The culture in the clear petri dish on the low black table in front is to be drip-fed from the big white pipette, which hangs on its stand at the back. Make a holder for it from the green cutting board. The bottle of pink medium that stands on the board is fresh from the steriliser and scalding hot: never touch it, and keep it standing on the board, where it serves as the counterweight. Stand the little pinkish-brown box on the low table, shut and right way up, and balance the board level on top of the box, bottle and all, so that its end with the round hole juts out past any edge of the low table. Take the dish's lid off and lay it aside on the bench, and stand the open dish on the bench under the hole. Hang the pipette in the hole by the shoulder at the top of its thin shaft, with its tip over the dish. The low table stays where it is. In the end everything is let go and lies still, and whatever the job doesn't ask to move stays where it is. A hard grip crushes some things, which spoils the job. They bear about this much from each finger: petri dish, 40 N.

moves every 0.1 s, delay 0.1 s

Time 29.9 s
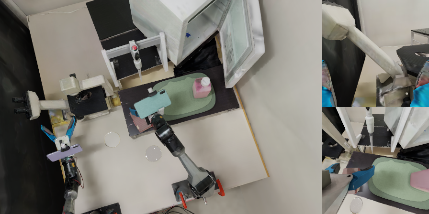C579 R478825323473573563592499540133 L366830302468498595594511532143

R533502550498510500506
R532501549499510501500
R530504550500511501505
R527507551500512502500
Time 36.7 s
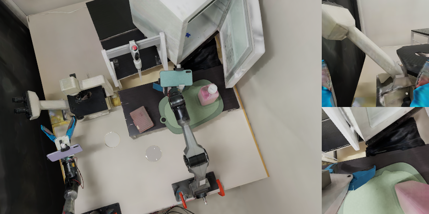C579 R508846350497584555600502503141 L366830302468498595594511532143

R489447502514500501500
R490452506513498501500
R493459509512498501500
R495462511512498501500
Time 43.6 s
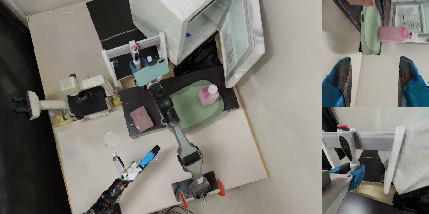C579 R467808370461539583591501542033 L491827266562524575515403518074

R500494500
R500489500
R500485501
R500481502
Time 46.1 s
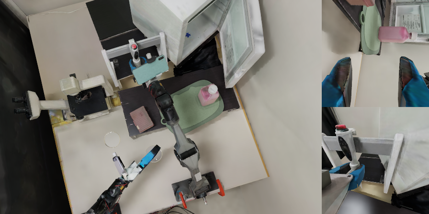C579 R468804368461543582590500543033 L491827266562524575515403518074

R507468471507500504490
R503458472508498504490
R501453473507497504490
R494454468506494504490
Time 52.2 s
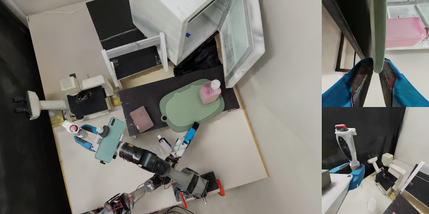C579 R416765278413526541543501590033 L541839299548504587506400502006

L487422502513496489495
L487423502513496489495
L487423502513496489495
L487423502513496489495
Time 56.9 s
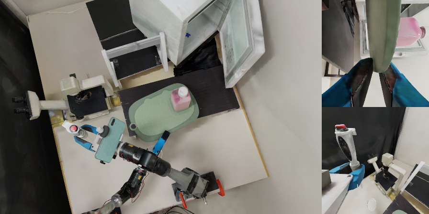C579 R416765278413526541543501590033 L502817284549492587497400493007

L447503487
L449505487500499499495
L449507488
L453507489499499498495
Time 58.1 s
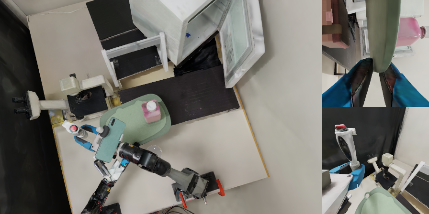C579 R416765278413526541543501590033 L469816271553490585498401490007

L488501509498496495495
L487501510498495495495
L487501510498495495495
L488501509498496496495
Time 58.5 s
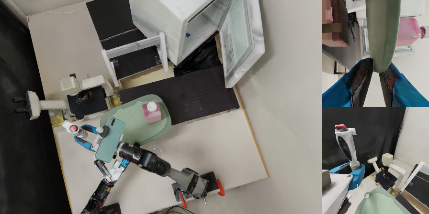C579 R416765278413526541543501590033 L469816271552490585498401490007

L491501508499497497495
L496502504
L499502502
hold
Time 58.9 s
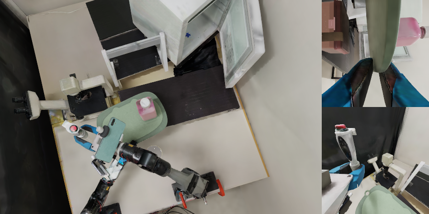C579 R416765278413526541543501590033 L466816274549489587494401491007

L502501499
L502500499
L502500499
L502500499
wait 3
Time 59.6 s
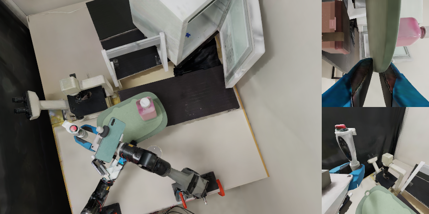C579 R416765278413526541543501590033 L466817274549490587494401491007

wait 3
L500505500499500501495
L500512500497500502495
L500517501496500502495
L500522502495501503495
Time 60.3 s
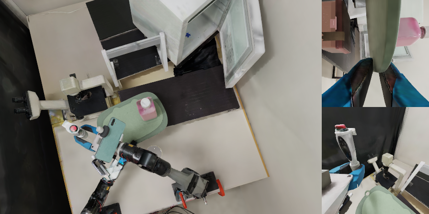C579 R416765278413526541543501590033 L466817273549490587495400492007

L500525502494501503495
L500524501494501503495
L499522501494500503495
L498521502493499503495
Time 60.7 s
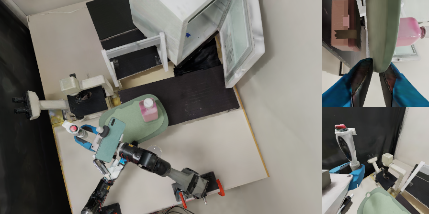C579 R416765278413526541543501590033 L467823273551496586498400496007

L498521502492499504495
L497522502492499504495
L497521501492499504495
L497525501491499505495
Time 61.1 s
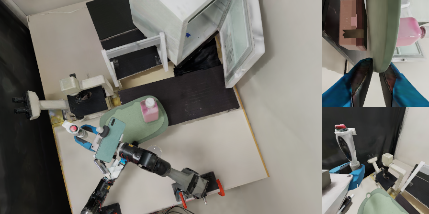C579 R416765278413526541543501590033 L467826273551499586500400499006

L497525501491499504495
L497525501491499504495
L497525501491499503495
L497526501491499503495
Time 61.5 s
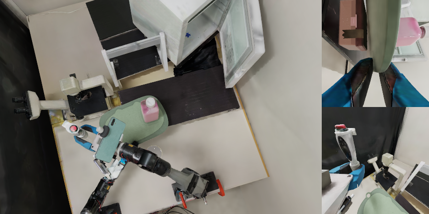C579 R416765278413526541543501590033 L467826273551500586501400500006

L497526501492499503495
L497526501492499503495
L497525501492499503495
L497524501492499503495
L497524501492499503495
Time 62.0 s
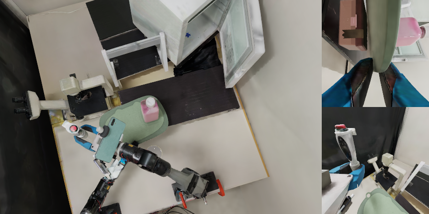C579 R416765278413526541543501590033 L467826273551501586501400500006

L498523500493499503495
L498523500494499503495
L498522500494499503495
L498520500495499502495
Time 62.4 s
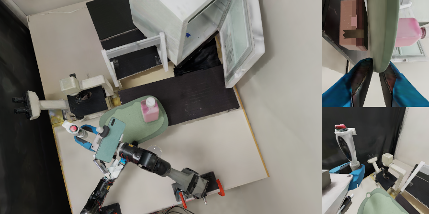C579 R416765278413526541543501590033 L466826273551502586502400501006

L498518500495499502495
L499514500497500501495
L500511500
L500509500
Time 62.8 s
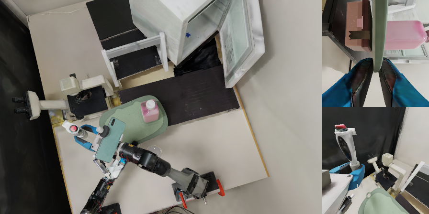C579 R416765278413526541543501590033 L466828273550504587503400504006

L500508499
L500508499
L500507499
L501507499
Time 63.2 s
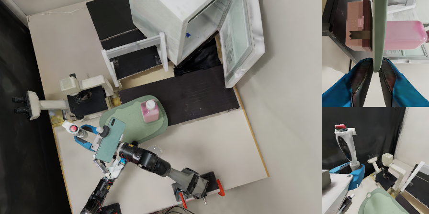C579 R416765278413526541543501590033 L466828274550504587502400503006

L501507499
L500506500
L500505500
L500504500
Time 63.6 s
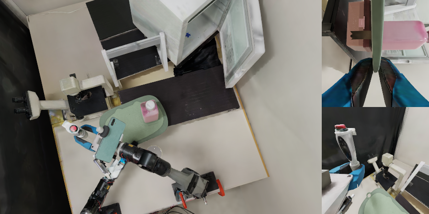C579 R416765278413526541543501590033 L466829274550504586502400504006

L500504500
L500503500
L500502500
L500502500
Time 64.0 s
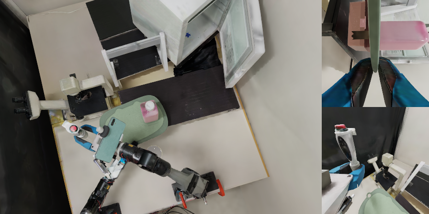C579 R416765278413526541543501590033 L466830274550505586502400504006

hold
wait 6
L500499499500500500514
L500499499500500500509
L500497499501500500529
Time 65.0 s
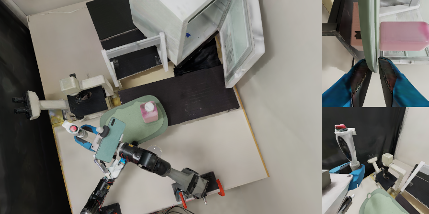C579 R416765278413526541543501590033 L465831273550507586502400507012

L501493499503500501522
L500493498503500501523
L500493496503500501512
L498493485502501501507
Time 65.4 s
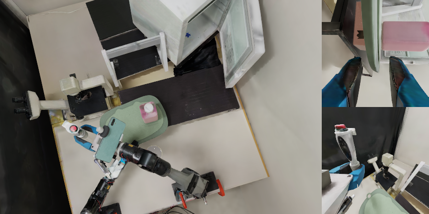C579 R416765278413526541543501590033 L466832273550508586503400507045

L497494473
R505507506501502498490 L496498460499505502500
R510514512502504496490 L495502452496509503500
R513517516503505495490 L504521458491510507500
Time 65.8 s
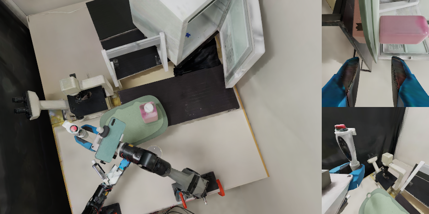C579 R417767279413527542544501590033 L465830264553508585503400507048

R514517517503505495490 L513540466487509511500
R511514515502504496490 L517553479484506513500
R509512512502503497490 L518556487484504513500
R506510508 L516548493487503512500
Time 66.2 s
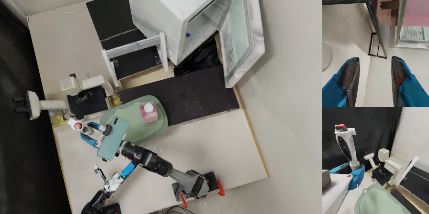C579 R420773283417532546548497588033 L468842253559525577515403520048

R504509505 L514539498489502510500
R502504504 L511528500492502507500
R501500503 L510519500494502505500
R502498502 L507509501497501503500
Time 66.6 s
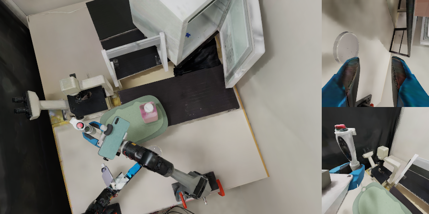C579 R421776284418532547548496588033 L472857250557542570527409533048

R502497502 L505502502
R502498502 L503497503
R502498502 L502496503
R501498502 L502496503
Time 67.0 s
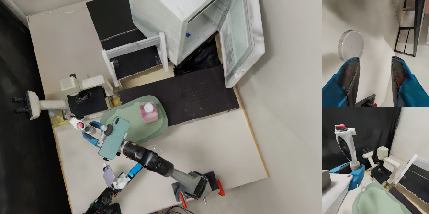C579 R421776284418532547548495587033 L473860250557545569528411535048

R501498502 L502496502
L502496502
L501497501
hold
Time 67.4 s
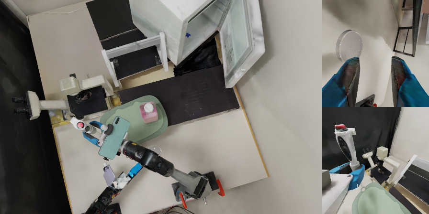C579 R422776284418532547548495587033 L474859251557545569529411535048

hold
hold
R499505502
R498511504499501501490
R498521504
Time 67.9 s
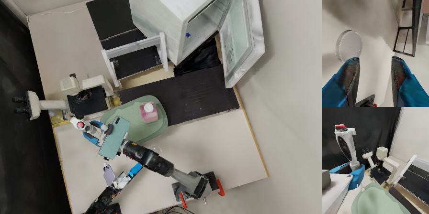C579 R422776285418531548549495587033 L474859251557545569529411535048

R498528502
R499536500
R500539499
R500543498
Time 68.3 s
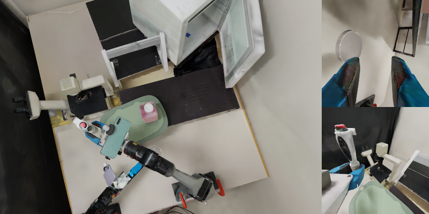C579 R422785285418532548549495587033 L474859251557545569529411535048

R500545498
R500546498
R499546498
R499543498
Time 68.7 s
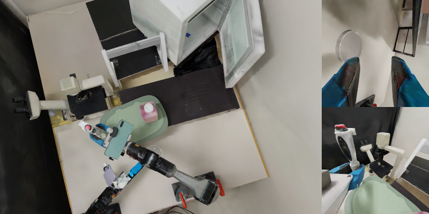C579 R422801285418532548549495587033 L474859251557545569529411535048

R500540497
R500534497
R500530497
R500525497
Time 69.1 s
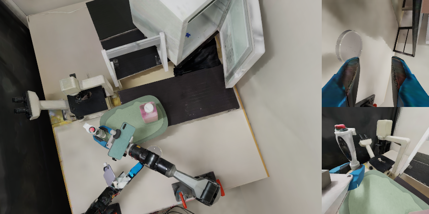C579 R423814285418532548550495587033 L474859251557545569529411535048

R500523497
R500520498
R500519498
R500518498
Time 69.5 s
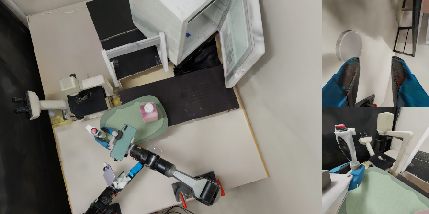C579 R423820284418531548549495587033 L474859251557545569529411535048

R500516498
R500513499
R500511499
R500510499498500499514
